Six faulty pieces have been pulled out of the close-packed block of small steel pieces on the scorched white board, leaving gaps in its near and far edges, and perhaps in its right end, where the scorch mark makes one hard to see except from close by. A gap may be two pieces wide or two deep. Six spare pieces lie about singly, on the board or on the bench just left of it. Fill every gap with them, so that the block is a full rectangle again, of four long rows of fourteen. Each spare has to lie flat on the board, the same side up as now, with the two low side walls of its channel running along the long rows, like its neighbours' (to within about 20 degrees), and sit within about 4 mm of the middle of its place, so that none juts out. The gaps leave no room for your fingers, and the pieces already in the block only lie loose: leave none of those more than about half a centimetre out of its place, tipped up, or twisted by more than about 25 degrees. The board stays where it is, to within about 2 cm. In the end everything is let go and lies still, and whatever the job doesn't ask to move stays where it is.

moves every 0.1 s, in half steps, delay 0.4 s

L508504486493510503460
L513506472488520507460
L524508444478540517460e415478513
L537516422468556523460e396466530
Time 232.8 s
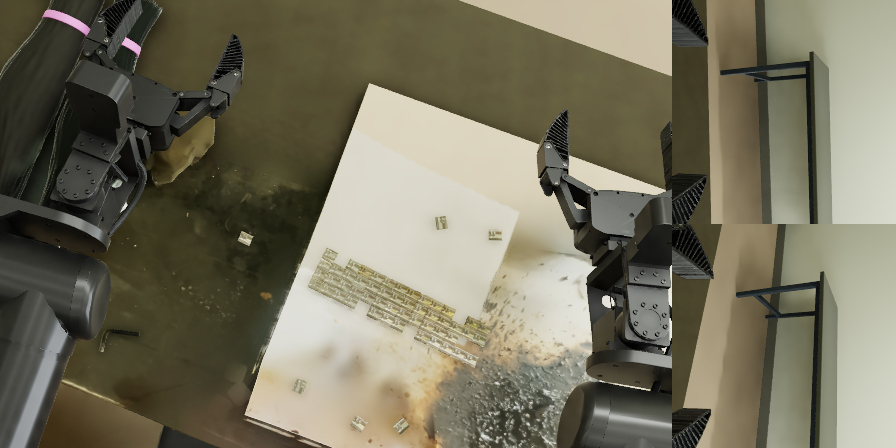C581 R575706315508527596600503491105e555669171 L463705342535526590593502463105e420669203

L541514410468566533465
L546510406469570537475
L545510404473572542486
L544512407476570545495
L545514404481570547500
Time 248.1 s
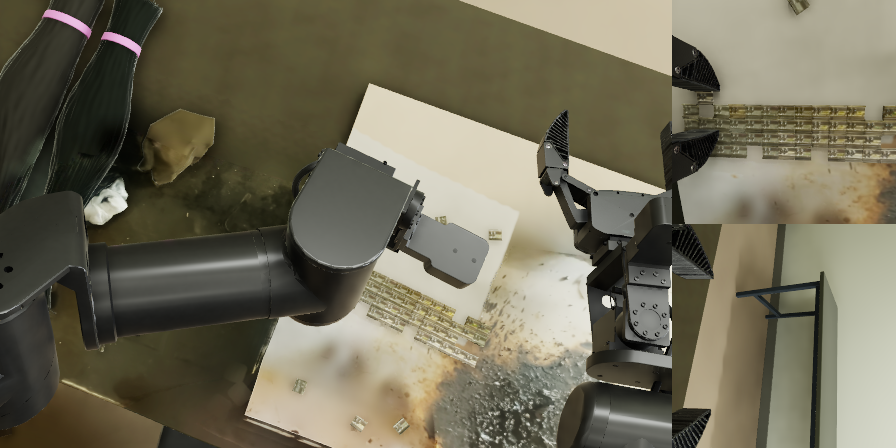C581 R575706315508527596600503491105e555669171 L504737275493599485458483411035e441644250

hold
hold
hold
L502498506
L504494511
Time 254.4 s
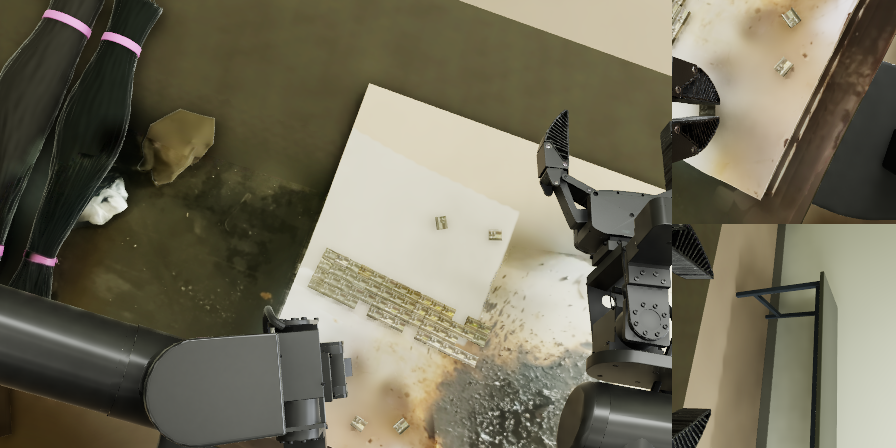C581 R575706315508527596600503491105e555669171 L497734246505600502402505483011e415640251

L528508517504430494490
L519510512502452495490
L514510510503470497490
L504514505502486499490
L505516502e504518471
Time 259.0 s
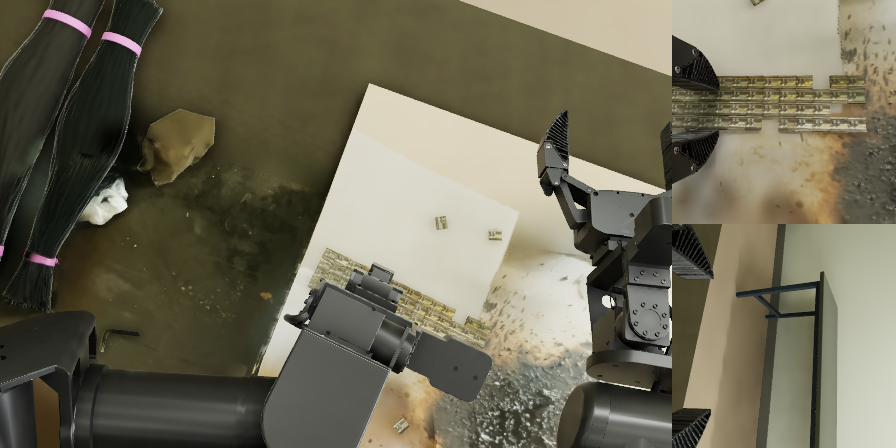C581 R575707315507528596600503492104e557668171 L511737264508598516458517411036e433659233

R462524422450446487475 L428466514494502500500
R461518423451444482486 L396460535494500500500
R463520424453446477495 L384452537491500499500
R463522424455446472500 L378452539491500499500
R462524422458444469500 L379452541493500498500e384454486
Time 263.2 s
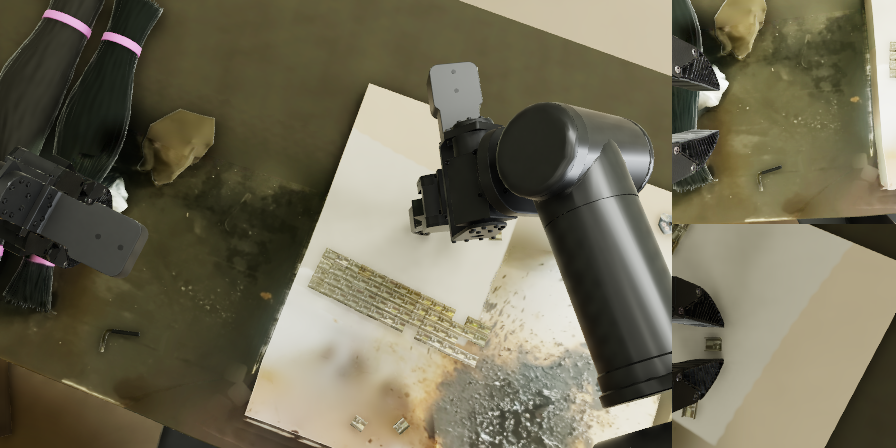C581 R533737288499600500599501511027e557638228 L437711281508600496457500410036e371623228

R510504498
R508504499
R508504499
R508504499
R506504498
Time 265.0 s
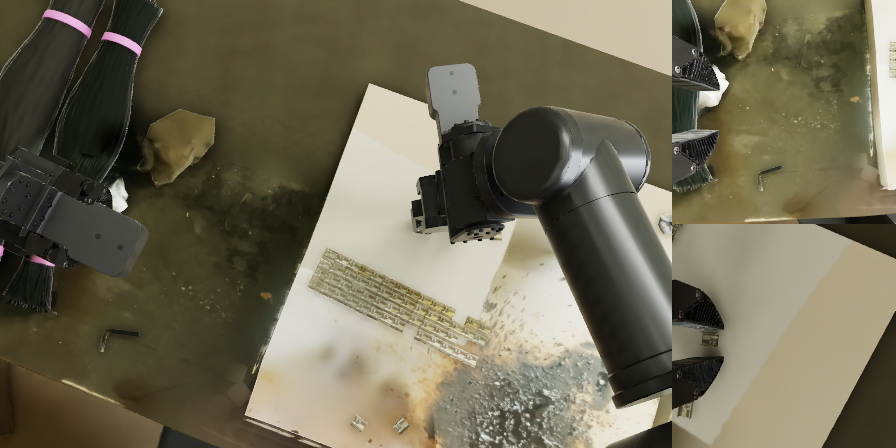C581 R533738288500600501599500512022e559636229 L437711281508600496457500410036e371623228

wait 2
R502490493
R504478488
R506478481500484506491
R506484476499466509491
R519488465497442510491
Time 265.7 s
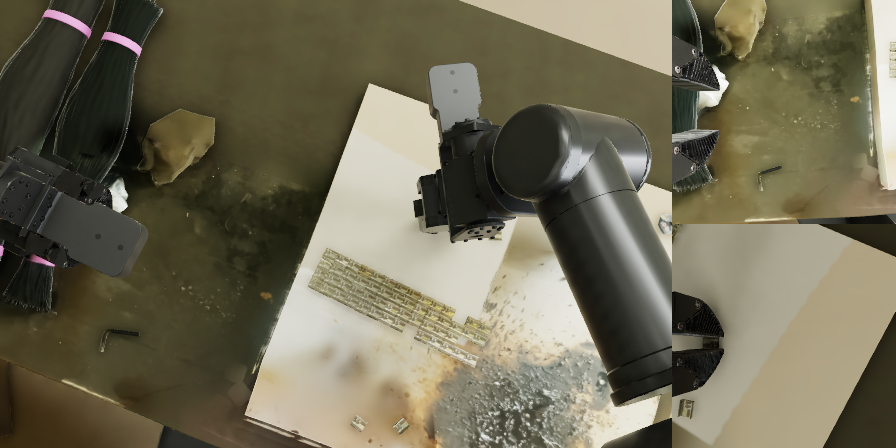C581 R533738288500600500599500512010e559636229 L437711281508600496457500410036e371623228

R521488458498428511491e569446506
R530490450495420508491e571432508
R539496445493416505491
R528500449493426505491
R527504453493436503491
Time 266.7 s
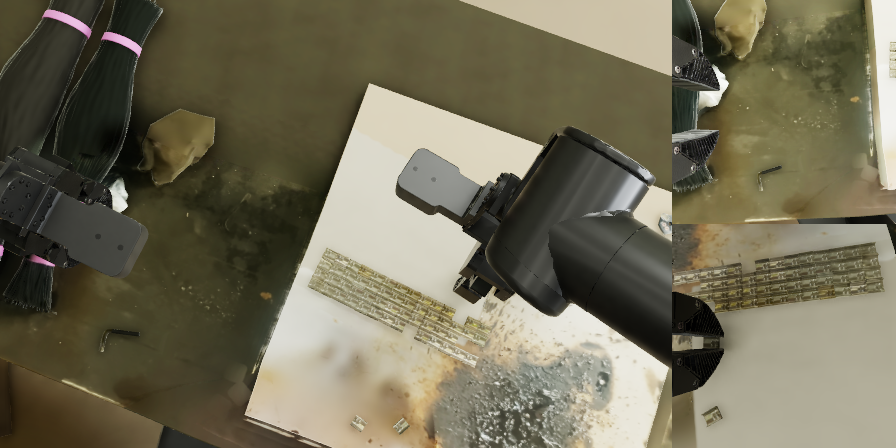C581 R540734269491599486550517585010e580621228 L437711281508600496457500410036e371623228

R497508499
R496500501501500502514
R496494501501500502513
R493494492500500500525
R490494485500500500518
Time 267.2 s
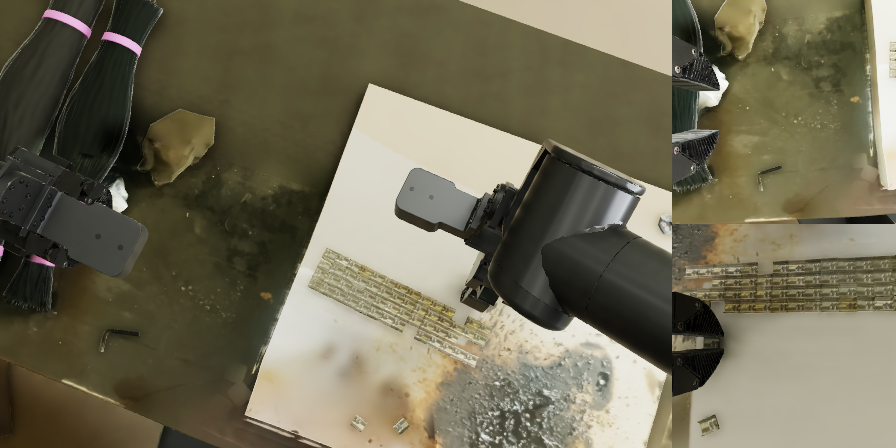C581 R542737267493598484543518588010e580621229 L437711281508600496457500410036e371623228

R485496482499500503512
R486498484501500502505
R490498491
R490498497
R494498502
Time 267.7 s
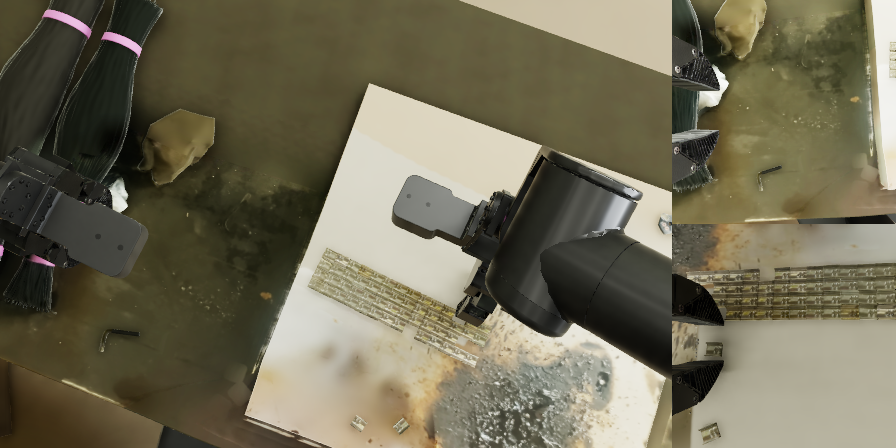C581 R541737265493598484543518589033e581621228 L437711281508600496457500410036e371623228

R494498502
R494498502
R494498502
R496498501
hold
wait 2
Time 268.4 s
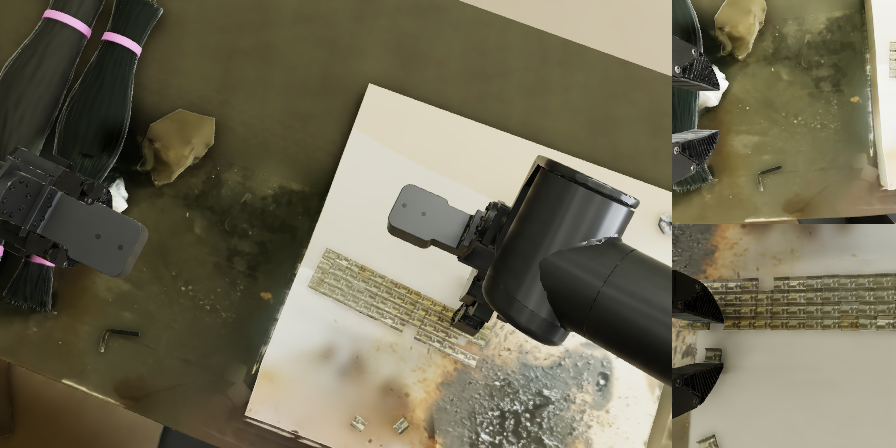C581 R540737264493598484543517589035e581621227 L437711281508600496457500410036e371623228

R496500495
R494498489
R494500483
R493500481
R490500480
R490500480
R493500481
R493500481
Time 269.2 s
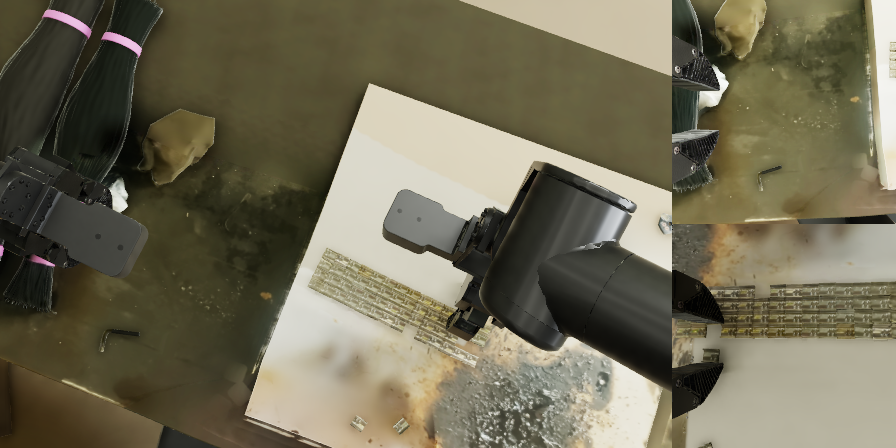C581 R539737262492598485543517589035e582621227 L437711281508600496457500410036e371623228

R495500487
R496500491
R500500496
hold
hold
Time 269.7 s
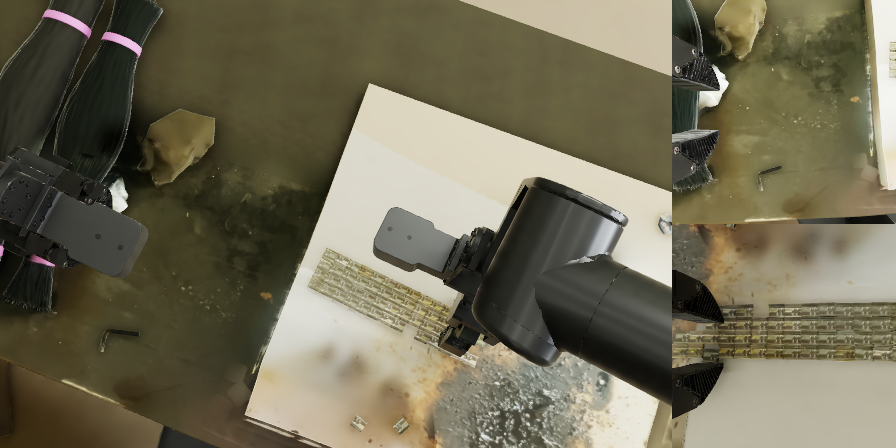C581 R537737258492598484543517589035e583622226 L437711281508600496457500410036e371623228

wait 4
R504496505
R507492512
R514480525
R517472534
R533474560507482497500
R547484581515462494500
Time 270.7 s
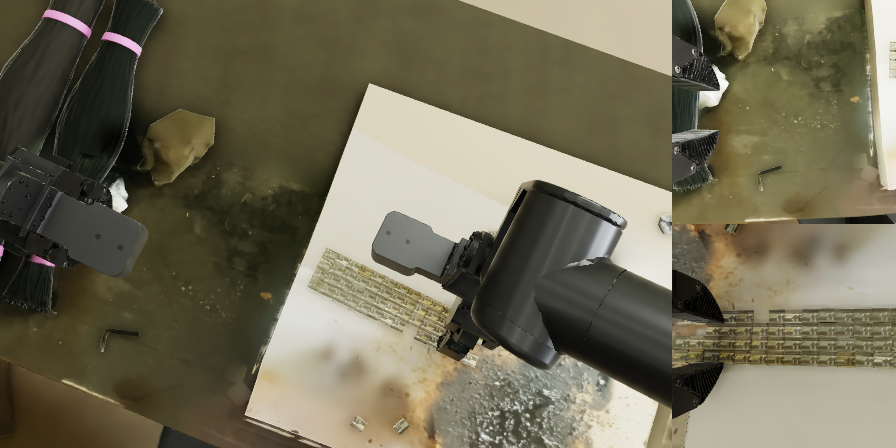C581 R536736257492598484543518589035e583622226 L437711281508600496457500410036e371623228

R560494591521452492500
R562502592521450492500
R551512568515464494500
R536518544509478496500
R518514519504488499500
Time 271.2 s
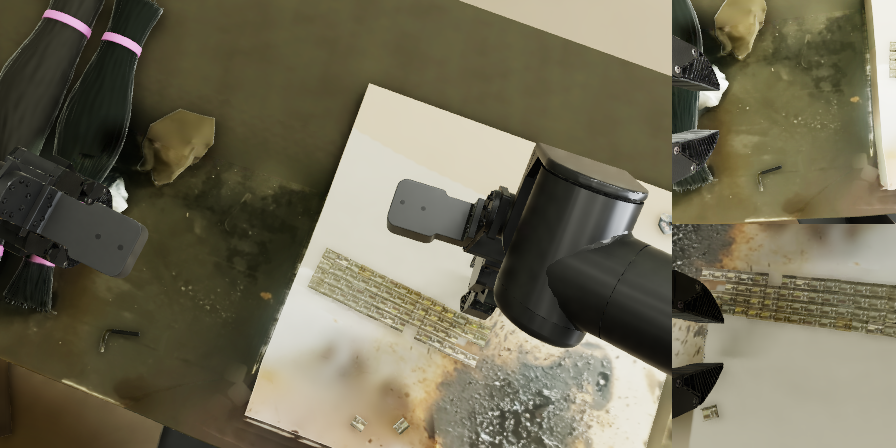C581 R543731271495599490527511596035e583615229 L437711281508600496457500410036e371623228

R508506504
hold
hold
hold
R502514499500494500492
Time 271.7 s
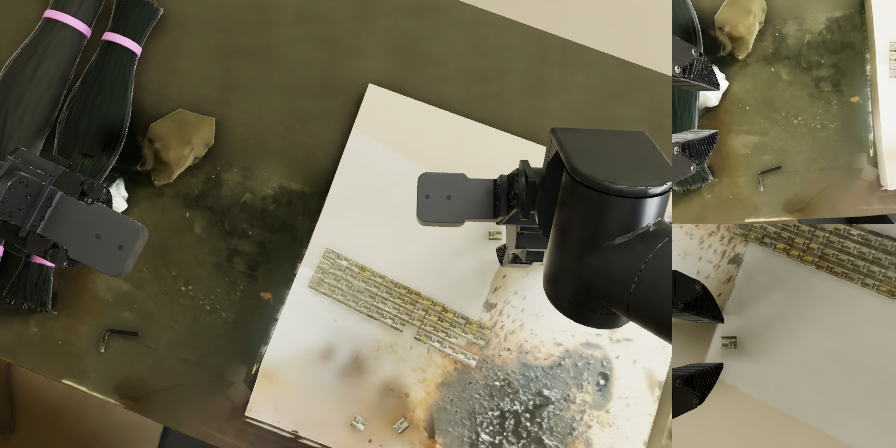C581 R551733284499600500504500600035e583613230 L437711281508600496457500410036e371623228

R502524499500490500492
R505526496499494498490
R503520497499498498493
R500510500500498500478
R500504500500500500480
R502502499500500500486
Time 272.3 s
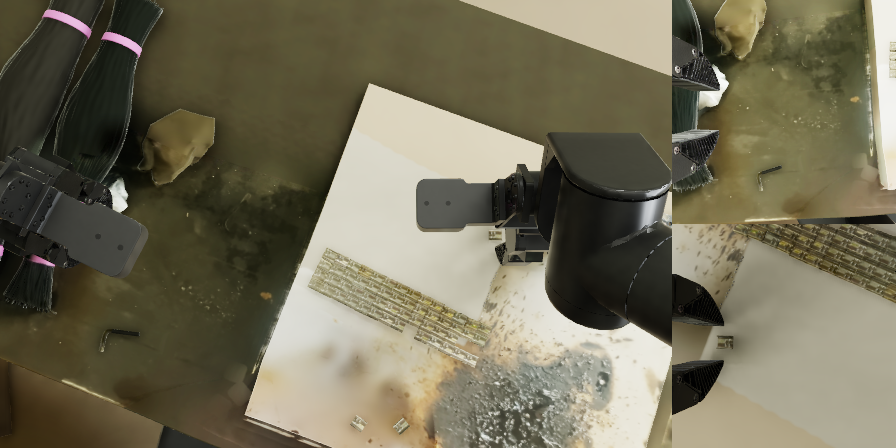C581 R551736284499600500499500600029e582614230 L437711281508600496457500410036e371623228

hold
hold
hold
R502490493
R502478489
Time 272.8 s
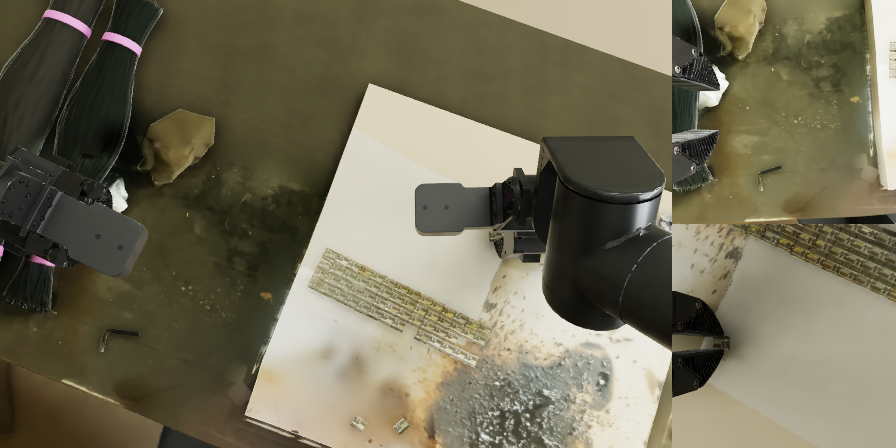C581 R551738284499600500498500600011e582615230 L437711281508600496457500410036e371623228

R501476461500512500490
R498480437500524500490
R492488394498536501490
R488490370501544502490
R486496366499542503490
R486500383497538503490
R488506423499526503490e527548445
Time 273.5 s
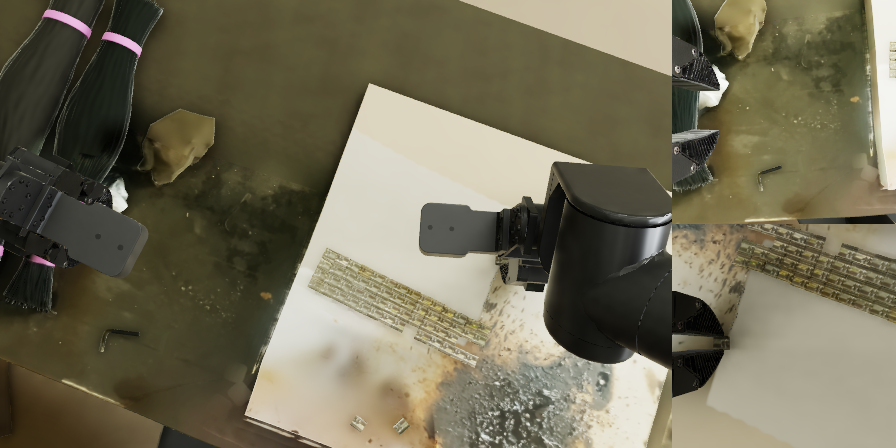C581 R553734274500600500511500599011e588613226 L437711281508600496457500410036e371623228

R492510450499516503490e515538460
R487514481501508502490
R489516498
R488510507
R490504508
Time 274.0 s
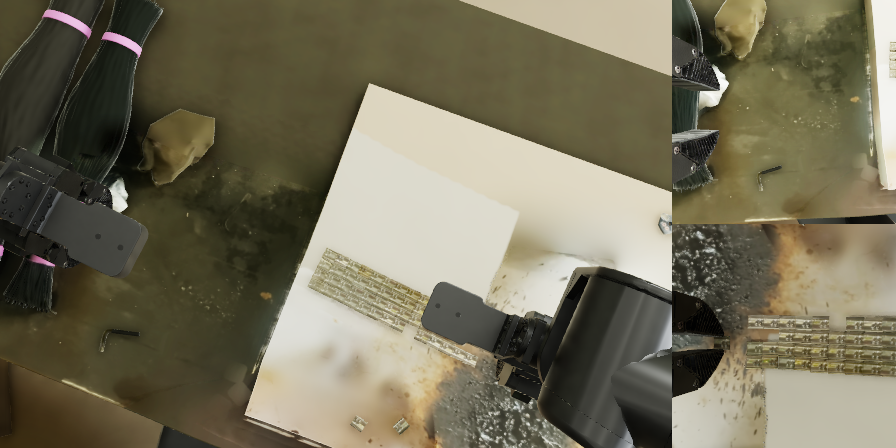C581 R551735247500600499541500591011e598621212 L437711281508600496457500410036e371623228

R494500507
R497498503
hold
hold
hold
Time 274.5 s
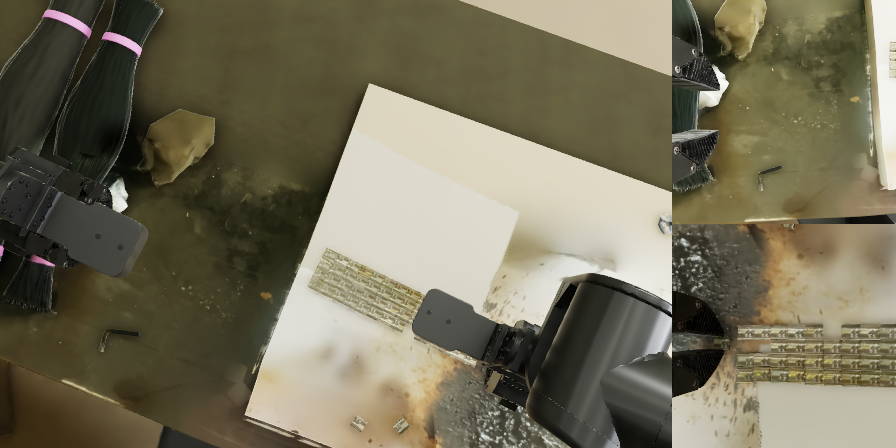C581 R549738246500600499544501590011e597625211 L437711281508600496457500410036e371623228

hold
hold
R499502503
R498502507
R496502508
R496502506
R494500507
R492500507
R495502504
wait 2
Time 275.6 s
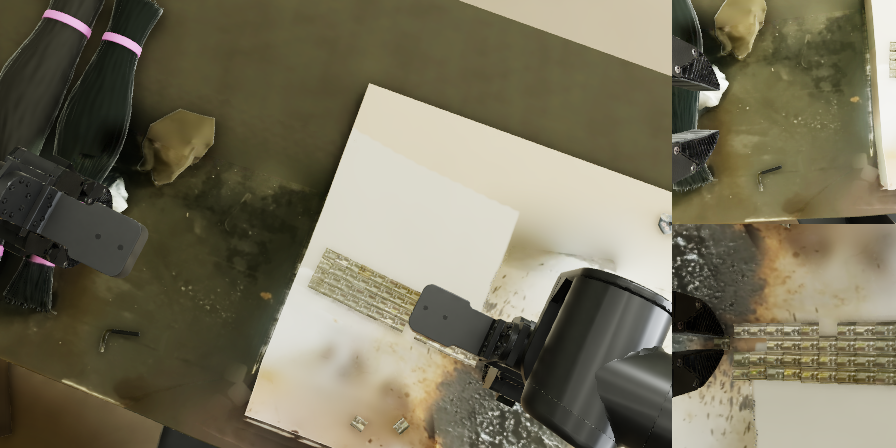C581 R549738247500600499544501590011e596625212 L437711281508600496457500410036e371623228

hold
R499502503
R495502504
R495502504500500500507
R497502503
R497500503501498502514
R497500503501498502511
R514498493500500500508
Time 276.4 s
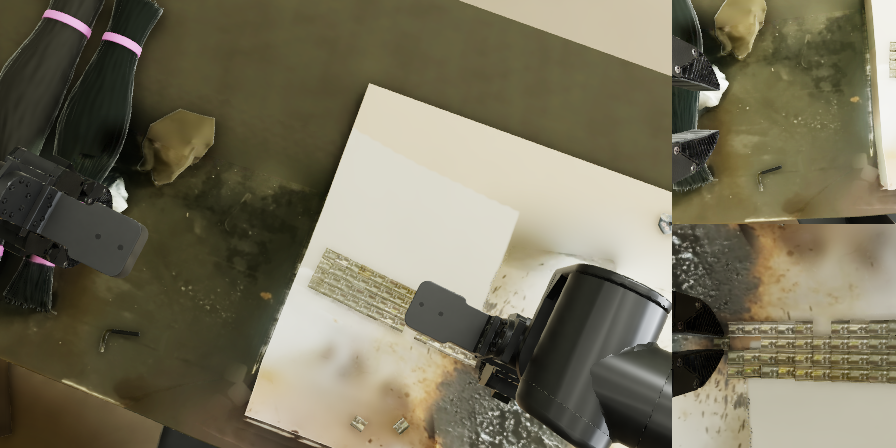C581 R548738248500600499544501590011e595625213 L437711281508600496457500410036e371623228

R529496485
R522498490
R507500497
hold
hold
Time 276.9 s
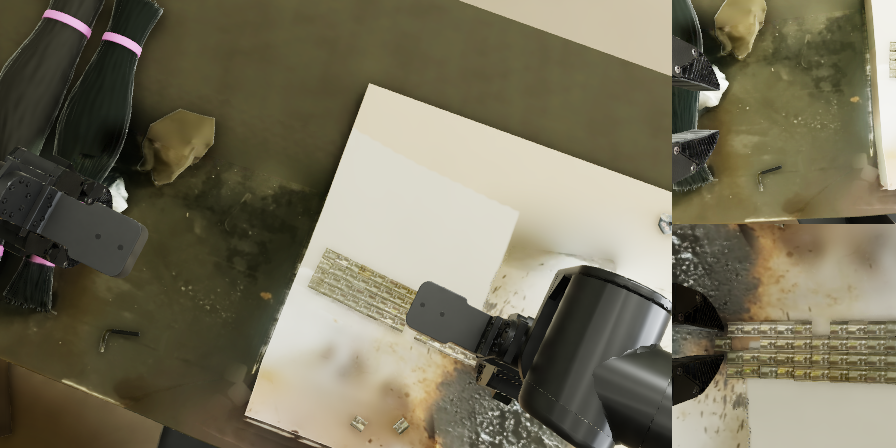C581 R548738247499600499544501590021e596625212 L437711281508600496457500410036e371623228

hold
R500500500500498500485
R500500500500500500485
R494500502500500500489
R489500504
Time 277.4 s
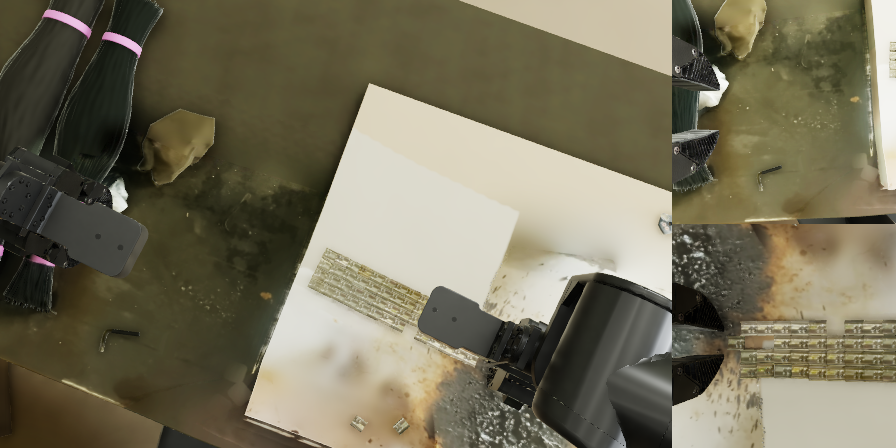C581 R550738246499600499544501590021e598624211 L437711281508600496457500410036e371623228

R486498507
R486498507
R488500507
R491500504
R496500501
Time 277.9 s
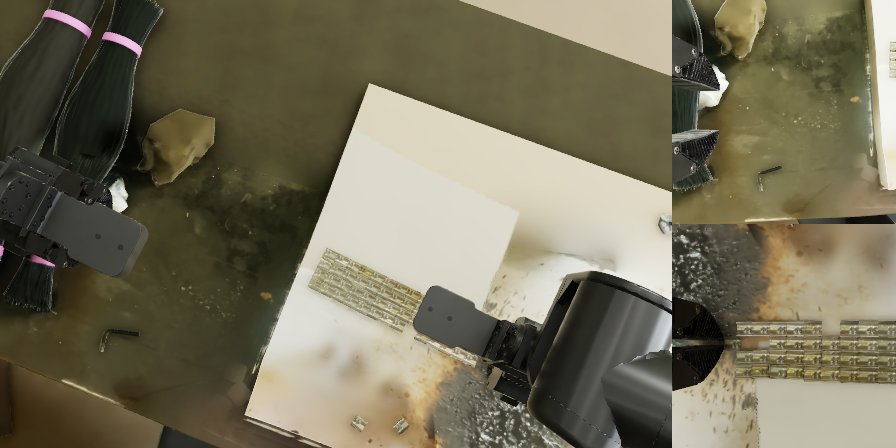C581 R549738247499600499543501590003e597624212 L437711281508600496457500410036e371623228

hold
hold
hold
R506496498
R511492496
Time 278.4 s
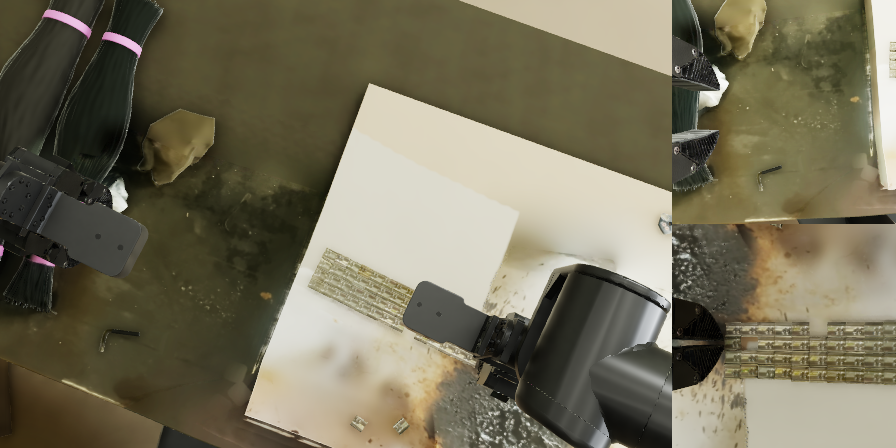C581 R547738248499600499543501590003e595625213 L437711281508600496457500410036e371623228

R513480495
R509470496
R474474486500504500534
R440482477502506499534
R404490461501508502526
R391492453499512503510e449556513
R384498452500512504500e442550517
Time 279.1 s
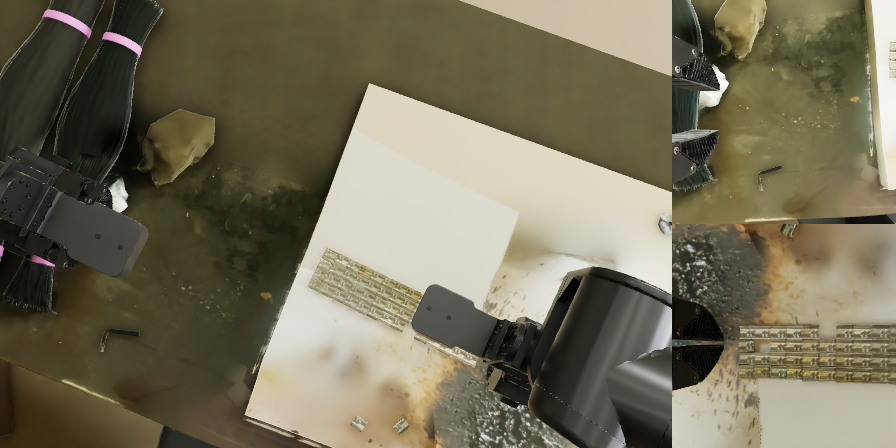C581 R548734246500600499544501590006e596624212 L437711281508600496457500410036e371623228

R393502459501512502500
R401508454498512501500
R407510458498510501500
R437514468498506501500e462510518
R459516475498504501500e477498517
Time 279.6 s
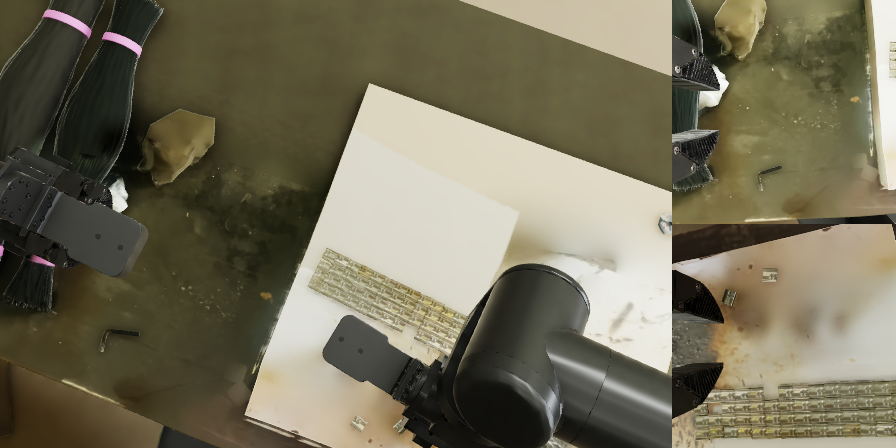C581 R525731237500600501552500585035e586635214 L437711281508600496457500410036e371623228

R489508493
R497504497
hold
hold
hold
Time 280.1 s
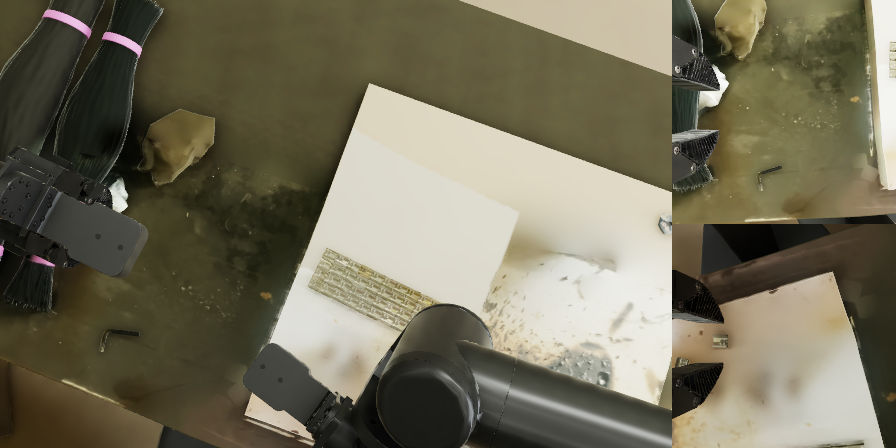C581 R508733229499600500558501581035e576641217 L437711281508600496457500410036e371623228

R502512499500500500492
R502524499500500500492
R501524497500500500490
R500518496499500498494
R499512496
R499510498
R501506497e502492506
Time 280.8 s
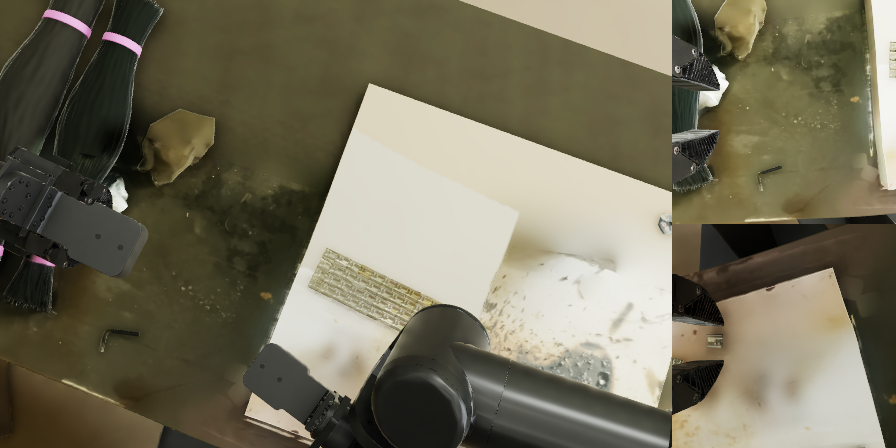C581 R508736229499600500558500581029e575642217 L437711281508600496457500410036e371623228

R501504497e504492505
R502504499
R501504497
R501504497
R501504497
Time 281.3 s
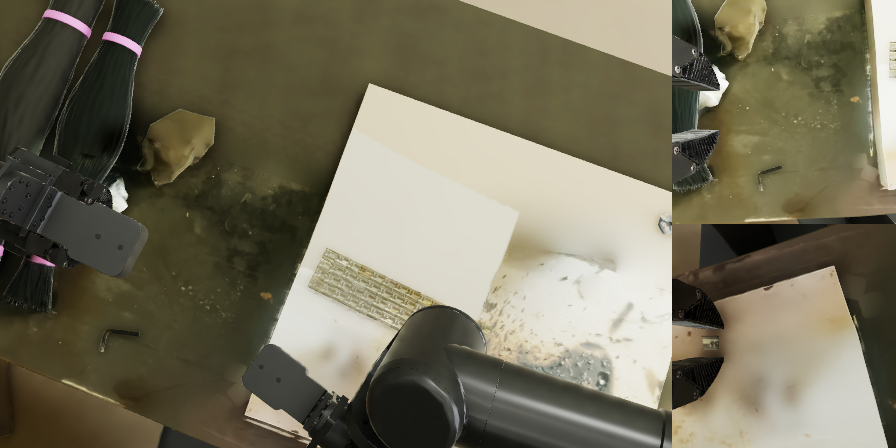C581 R508738229500600500558500581025e574642217 L437711281508600496457500410036e371623228

R501504497
R501504497
R501504497
R501504497
R501504497
R501504497
R501504497
R501502497
R501498497
R501500497500500500481
R501500497500500500481
R502500499500500500486
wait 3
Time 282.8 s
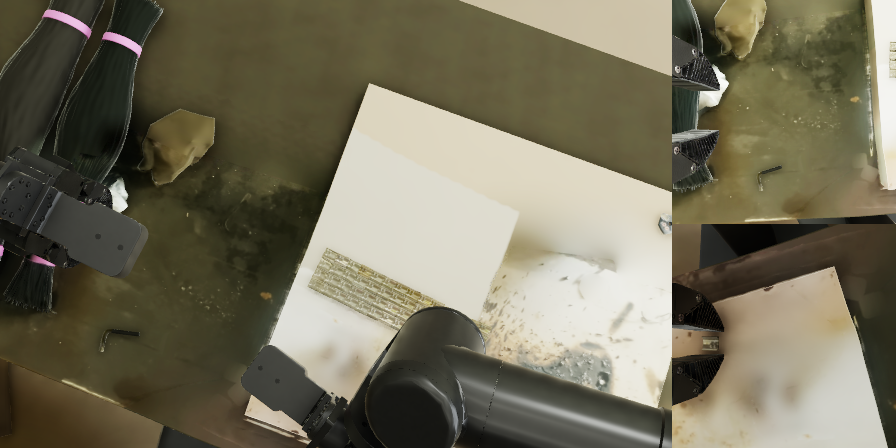C581 R508738229500600500558500581015e574642218 L437711281508600496457500410036e371623228

R503490503
R507478508
R520476535507494495490
R531478559512486493490
R539488577518480491490
R545494586522478490490
R534504562516484492490e500464528
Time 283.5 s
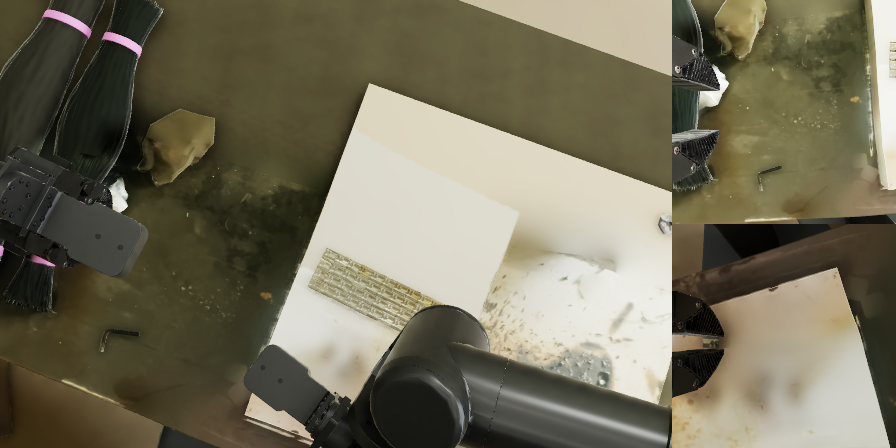C581 R509736230500600500557500582011e575640218 L437711281508600496457500410036e371623228

R522510537509490495490e498470524
R513516519505494496490
R505518507
R500514500
R499508498
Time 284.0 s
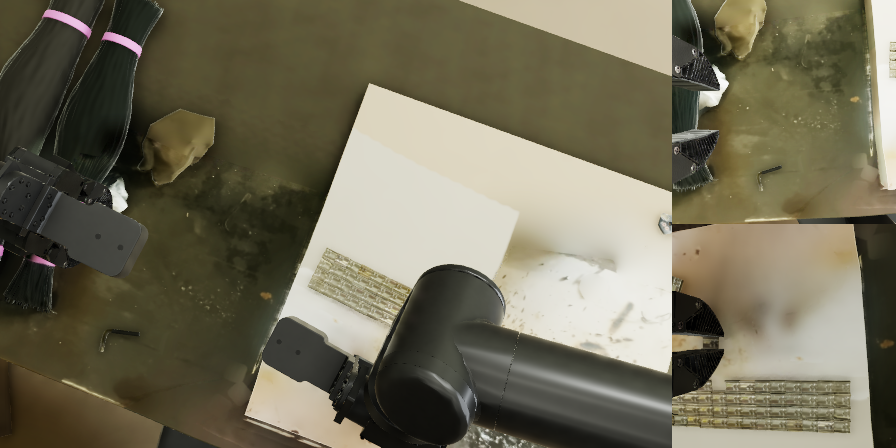C581 R518735246506599514544485588011e576634223 L437711281508600496457500410036e371623228

R497500499500500500514e497490510
R498496501500500500512e498486511
R507494512499498498524
R509496518500500500518
R510498522502500499512
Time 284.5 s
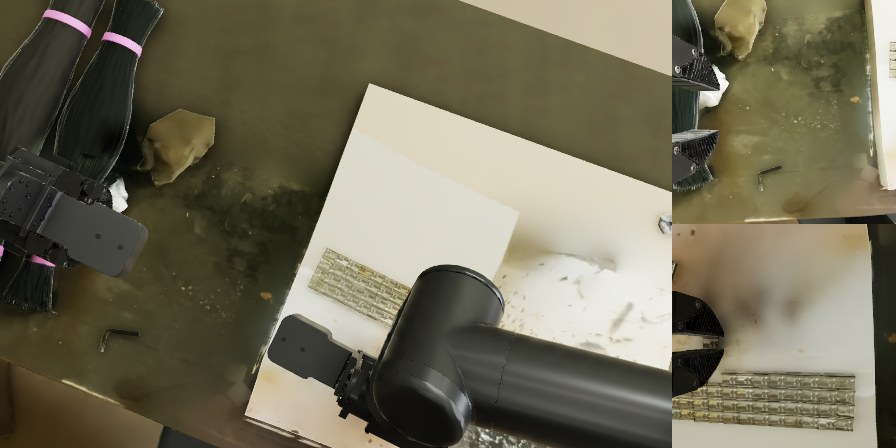C581 R519737247507599515543483589011e576633224 L437711281508600496457500410036e371623228

R511500519502500499505
R507500512
R504500505
hold
hold
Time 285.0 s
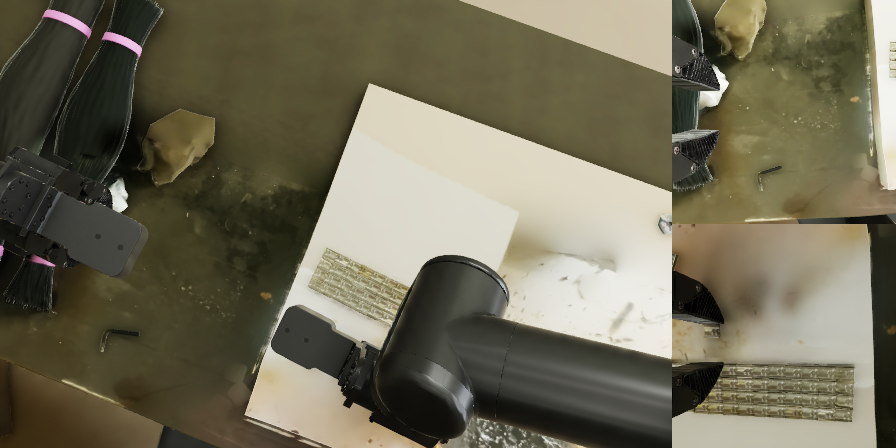C581 R520737250507599515542483589034e575630226 L437711281508600496457500410036e371623228

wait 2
R503500507
R505500513
R509500518
R509500518
R510500520
R510500520
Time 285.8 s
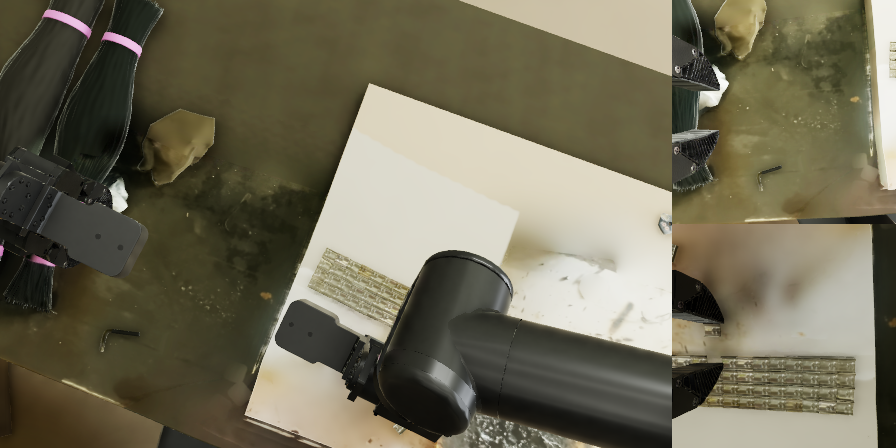C581 R521737252507599516542483589035e576629226 L437711281508600496457500410036e371623228

R509500518
R506500517
R505500513
R502498512
R500500506
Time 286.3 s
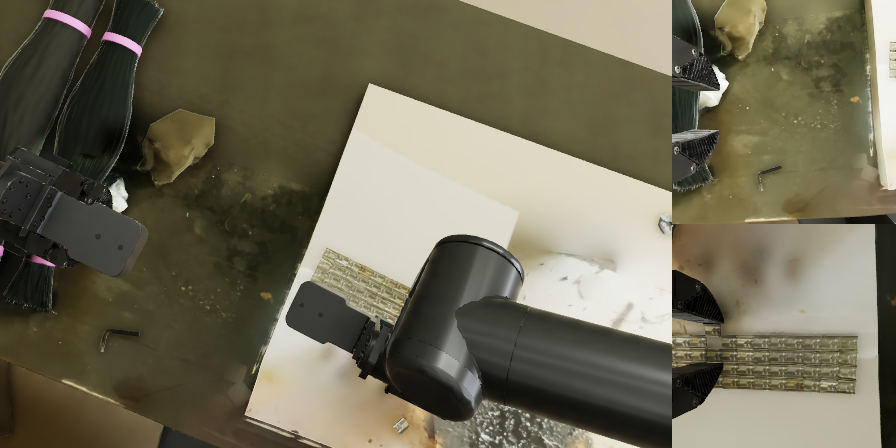C581 R524737256507599516543483589035e576628227 L437711281508600496457500410036e371623228

hold
hold
hold
hold
hold
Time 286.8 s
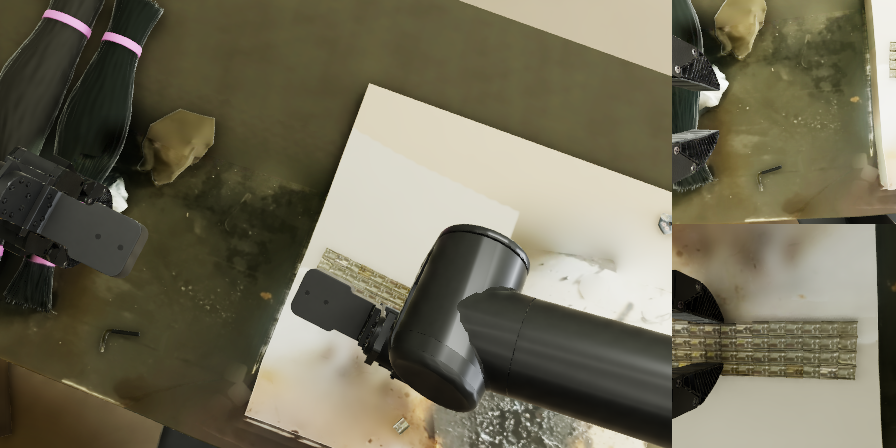C581 R525737259507598516543483589035e576626228 L437711281508600496457500410036e371623228

hold
R497496493
R494492485
R488480474
R484468470
R487474464494476502500
R493484460491450504500
R504488449490430502500
R507492438489418500500
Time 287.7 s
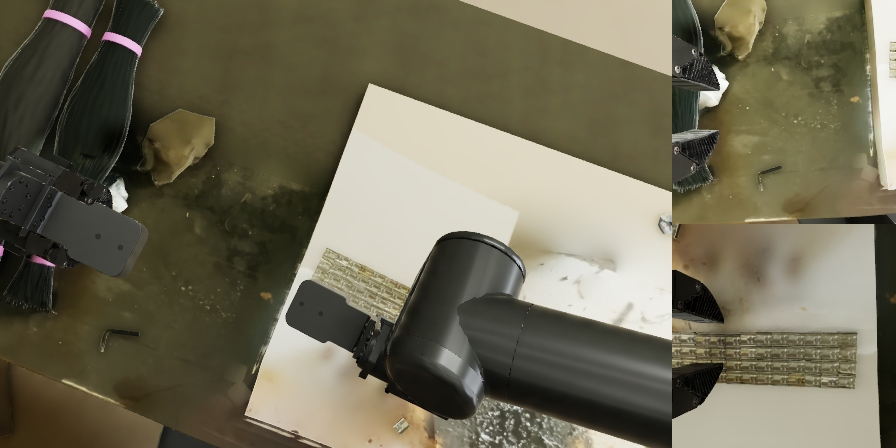C581 R523734255508598516542482589035e576626228 L437711281508600496457500410036e371623228

R509496433489414498500
R512498434487414494500
R516504441488422492500
R516508447491428493500e464456524
R514510463493450494500e479484512
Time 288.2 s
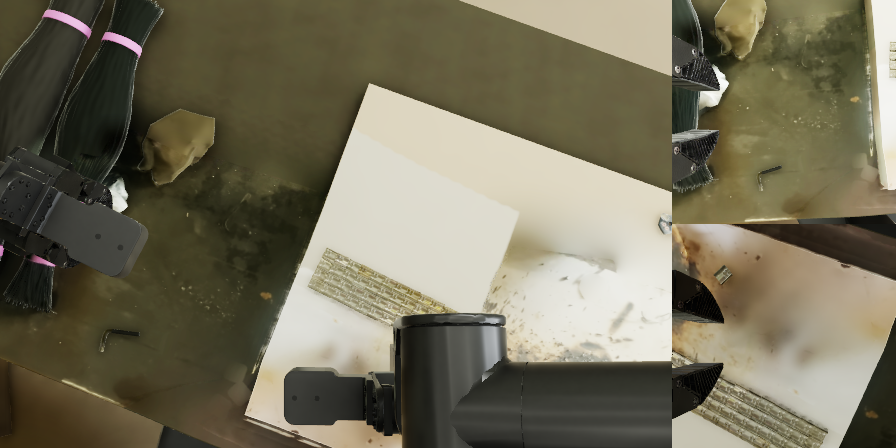C581 R520731244498600509491491599035e578615231 L437711281508600496457500410036e371623228

R510512471496468495500
R503506486499484498500
R504502492
hold
hold
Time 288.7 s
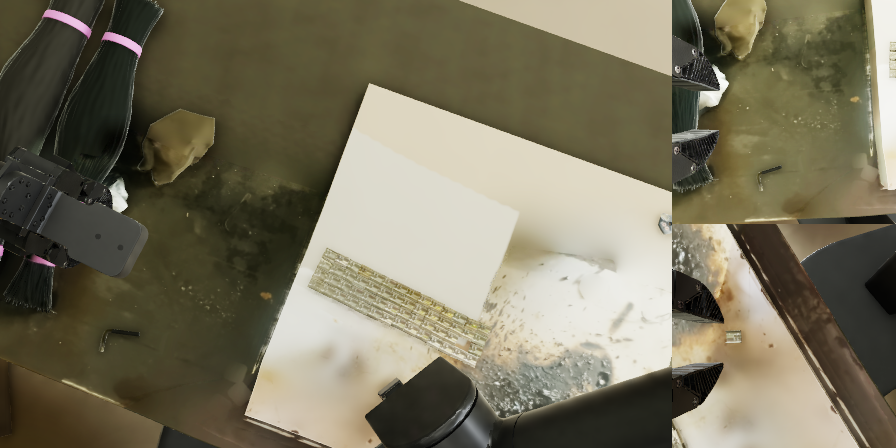C581 R522733231499600500437500577035e571602238 L437711281508600496457500410036e371623228

hold
R500512500500502500492
R500524500500504500492
R501524497500502500490
R501518497500500500493e517530487
R499510498500500500478e522528485
R499504498498504501480
